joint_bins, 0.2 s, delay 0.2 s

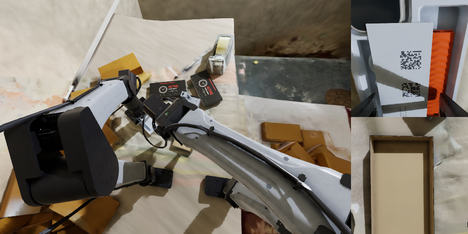R joints 55 88 62 -59 25 64, 217 20 103, 39 -19 -90, -20 -97 11, 98. L joints 16 92 54 -52 2 -36, 250 231 32, 1 -3 -100, 79 -61 3, 57. Camera 64 19 565, 35 12 -93, 13 -99 -8

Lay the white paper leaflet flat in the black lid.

128 128 128 128 128 128 255 128 128 128 128 128 128 146
